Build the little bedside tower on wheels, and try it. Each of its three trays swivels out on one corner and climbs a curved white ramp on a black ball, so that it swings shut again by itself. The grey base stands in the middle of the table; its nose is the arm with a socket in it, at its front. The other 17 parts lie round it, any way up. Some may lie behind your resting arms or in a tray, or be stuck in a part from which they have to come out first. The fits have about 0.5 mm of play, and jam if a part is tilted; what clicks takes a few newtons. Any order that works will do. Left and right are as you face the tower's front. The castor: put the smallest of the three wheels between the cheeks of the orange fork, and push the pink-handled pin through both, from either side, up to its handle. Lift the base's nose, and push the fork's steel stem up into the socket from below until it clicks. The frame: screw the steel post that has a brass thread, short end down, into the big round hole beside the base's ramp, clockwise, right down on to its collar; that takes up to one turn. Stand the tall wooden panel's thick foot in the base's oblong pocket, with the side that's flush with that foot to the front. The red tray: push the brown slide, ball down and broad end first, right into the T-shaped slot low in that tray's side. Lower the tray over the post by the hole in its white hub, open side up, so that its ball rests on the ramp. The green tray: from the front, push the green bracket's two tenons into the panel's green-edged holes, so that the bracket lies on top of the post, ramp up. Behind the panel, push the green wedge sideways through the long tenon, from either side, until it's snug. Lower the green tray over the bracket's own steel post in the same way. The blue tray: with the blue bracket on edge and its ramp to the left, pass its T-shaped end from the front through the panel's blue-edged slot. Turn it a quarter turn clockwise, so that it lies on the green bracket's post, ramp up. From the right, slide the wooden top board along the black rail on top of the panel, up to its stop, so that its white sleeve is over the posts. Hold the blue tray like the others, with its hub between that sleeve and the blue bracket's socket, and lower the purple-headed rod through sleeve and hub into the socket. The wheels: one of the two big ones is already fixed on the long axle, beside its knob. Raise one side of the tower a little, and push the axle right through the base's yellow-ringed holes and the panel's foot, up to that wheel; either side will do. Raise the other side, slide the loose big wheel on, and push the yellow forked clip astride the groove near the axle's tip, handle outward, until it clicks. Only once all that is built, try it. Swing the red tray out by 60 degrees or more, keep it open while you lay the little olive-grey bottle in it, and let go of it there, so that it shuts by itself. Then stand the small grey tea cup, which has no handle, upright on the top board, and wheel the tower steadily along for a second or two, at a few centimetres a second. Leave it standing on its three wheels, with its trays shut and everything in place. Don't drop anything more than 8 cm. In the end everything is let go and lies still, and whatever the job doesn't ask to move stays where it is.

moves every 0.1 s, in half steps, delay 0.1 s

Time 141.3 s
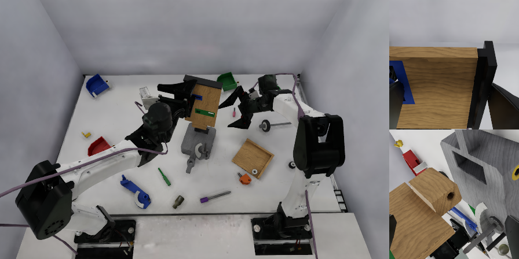C558 R531683381426562527549576458092 L500636376527502596501400501071

L504504502503502495490
L504496502503502495490
L504494502503502495490
L504494502
L504496502
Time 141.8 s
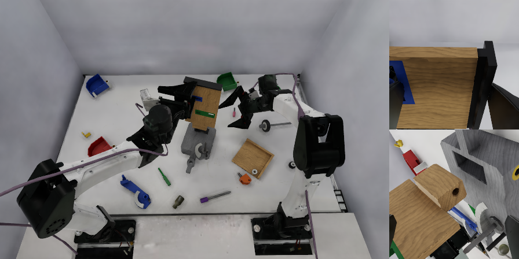C558 R531683381426562527549576458092 L500637376527501596501400501071

L504498502
hold
L504498502
hold
hold
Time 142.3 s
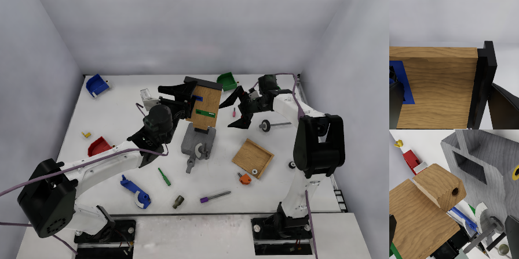C558 R531683381426562527549576458092 L500637376528500596500400500071

hold
hold
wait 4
L498508501
L498514501
L500520503497498500490
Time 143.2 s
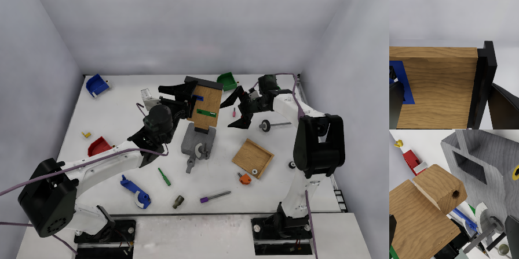C558 R531683381426562527549576458092 L501637376528500596499400500071

L501524504
L501522504
L498520504
L497514502
L497512502
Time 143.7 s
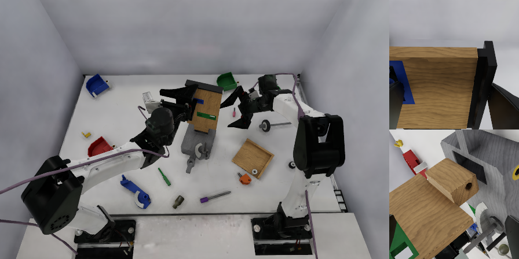C558 R530683381426562527549576458092 L501641376528502596499400502071

L497510502
L498508504
L498506504
L497502502
hold
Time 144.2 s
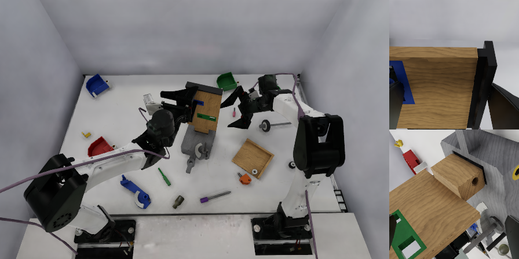C558 R530683381426562527549576458092 L501643376528501596499400502071

L496498501
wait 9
L497500502
L497502502
L497502502
hold
